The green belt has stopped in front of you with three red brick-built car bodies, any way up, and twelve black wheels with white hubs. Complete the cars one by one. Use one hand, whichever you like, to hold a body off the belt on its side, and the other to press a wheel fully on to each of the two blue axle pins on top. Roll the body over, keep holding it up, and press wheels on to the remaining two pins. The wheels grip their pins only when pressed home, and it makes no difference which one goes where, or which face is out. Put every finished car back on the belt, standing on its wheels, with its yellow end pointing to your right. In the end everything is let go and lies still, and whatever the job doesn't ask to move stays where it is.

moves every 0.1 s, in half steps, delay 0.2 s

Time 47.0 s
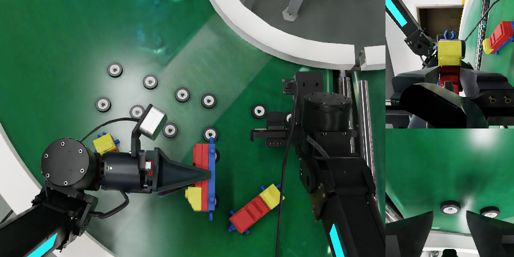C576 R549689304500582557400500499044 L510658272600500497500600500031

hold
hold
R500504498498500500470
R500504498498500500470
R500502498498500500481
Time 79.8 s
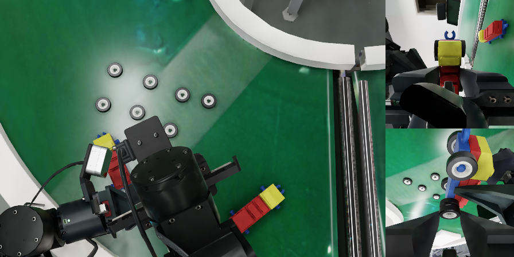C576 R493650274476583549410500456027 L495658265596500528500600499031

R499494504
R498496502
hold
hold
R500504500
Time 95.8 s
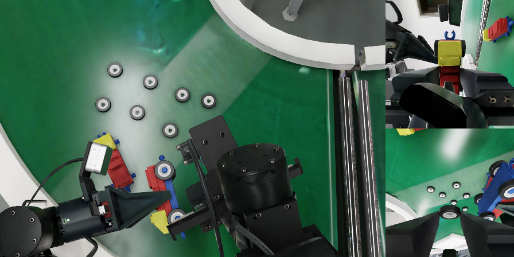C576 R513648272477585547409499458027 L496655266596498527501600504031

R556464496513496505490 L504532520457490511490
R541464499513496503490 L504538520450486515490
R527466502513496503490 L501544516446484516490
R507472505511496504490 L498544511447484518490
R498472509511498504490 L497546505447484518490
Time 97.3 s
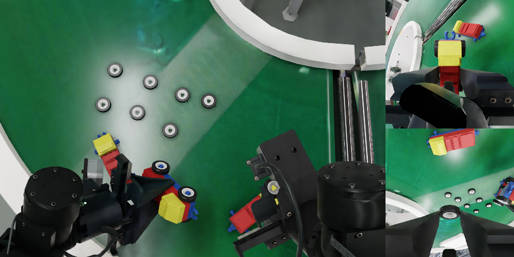C576 R530646268477585548409499458027 L495665268576556533481568429031

R490470512511498504490 L486548464455484536490
R492470512511498504490 L486548464457484538490
R492472512511498504490 L486548464459484540490
R492472510511498504490 L486548464460484541490
R492472512511498504490 L486546462462484543490
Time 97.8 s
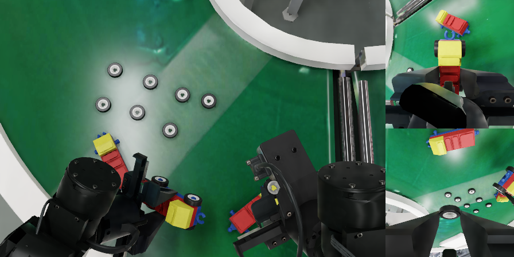C576 R530646268477585548409499458027 L495670264558578523476544414031

R492472512511498504490 L483546461465484547490
R492472512511498504490 L479542460467486548490
R492472512511498504490 L475540458470486550490
R492472512511498504490 L470536457474488551490
R494476510509498502490 L468534456478490550490
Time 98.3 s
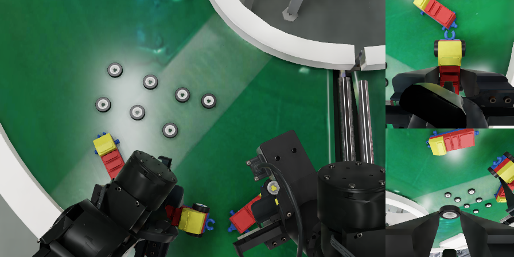C576 R530645268476584548409499458027 L497676260532594511474520406031

R495484507506500501490 L465536461481490543490
R497494503 L466538465484492538490
R498496502 L467530472486492528490
L470526476488494521490
R500496502 L471524480491494514490
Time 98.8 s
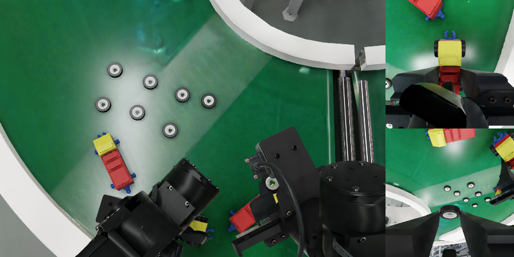C576 R529643269475582551410499457027 L496680256510599505474507404031

L473528481491496514490
L473528481491496514490
L473528481491496514490
L473528479491496514490
L473524479491496514490
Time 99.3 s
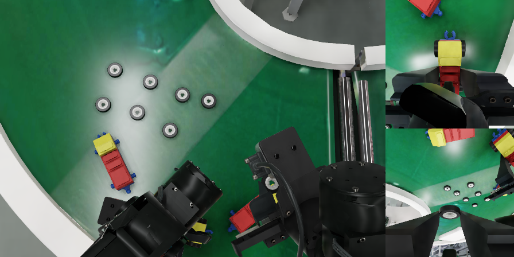C576 R529642269475582551410499457027 L496684255507600504475505403031

L473520479490496512490
L473518479490496512520
L473516479490496512520
L473514479491496514515
L473514477489496515500
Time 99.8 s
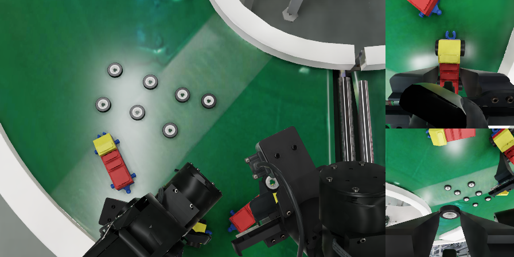C576 R529642269475582552410500457027 L496686255507600504475506403035

L473514477489496515500
L471514478489496515500
L473512479488496513500
L473512479490496512500
L473512479490496512500
L473514479488496513500
L471514478489496515500
L473512479490496512500
L473512479490496512500
L473514479488496513500
L473514477489496515500
L473514479490496512500
L473512479490496512500
L473512479488496513500
L473512477489496515500
L473512479490496512500
L473514477488496513500
L473514479488496513500
L473496479488496513500
L473478479490496512500
L465462491491506514500
L458452503489516517500
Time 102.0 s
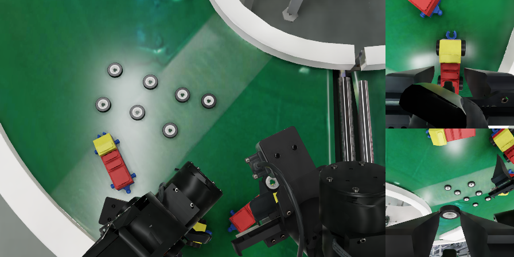C576 R529642269475582552410500457027 L496684255507600504475506403050

L444468516488528519500
L431488523488536519500
L427506524486542519500
L430506526488544519500
L430506526488544519500
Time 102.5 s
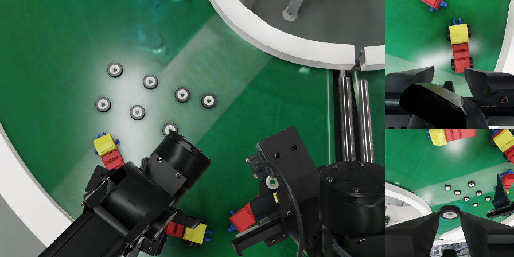C576 R529642269475582552410500457027 L491674263506600504457506410050

L429508524487544517500
L429512522485544516500
L430514517485542516500
L447514501485528516500
L452514496485524514500
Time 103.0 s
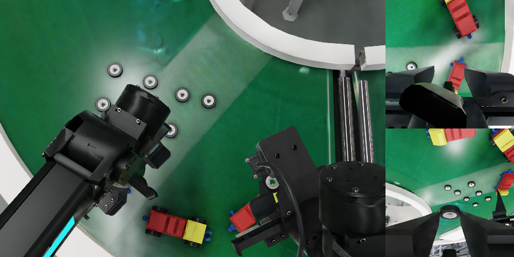C576 R529642269475582552410500457027 L480673275503600503429504430050

L454516496484524512500
L454516494484522512500
L457518491486518511500
L463520488486514511500
L468520486486510509500
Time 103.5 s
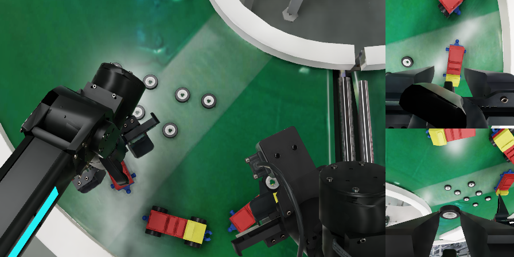C576 R529642269475582552410500457027 L473674281500600502417501445050

L470520486486508509500
L476516483486506509500
L477518480488504509500
L479522478488502509500
L479526478486500509500
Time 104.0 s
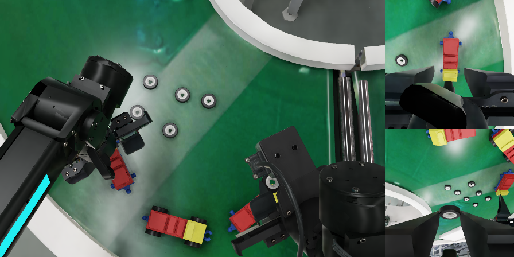C576 R529642269475582552410500457027 L469675283500600501412500452050

L479522478486500509500
L480518476488498509500
L482514475488498509500
L482512475488498509500
L482510475488498509500
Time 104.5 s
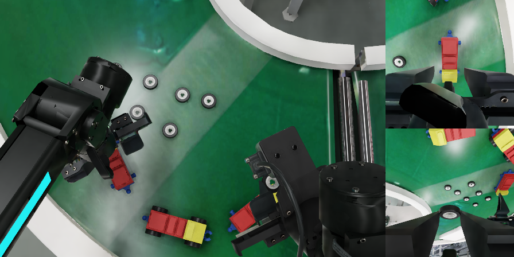C576 R529642269475582552410500457027 L469677283499600500411500454050

L482510475488498509500
L482510475488496509500
L482512475488496509500
L485510479489496506500
L486510483489498506500
L488510482491498506500
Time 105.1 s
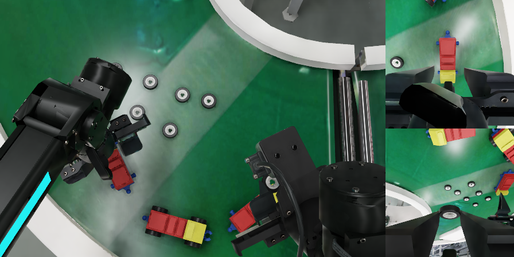C576 R529642269475582552410500457027 L468678282498600500411498454050

L488508482491498504500
L488508484491498504500
L490508484491498504500
L490506484491498504500
L490506484491498504500
L490506484491498504500
L492508483491498504500
L492508483493498504500
L493506487495498503500
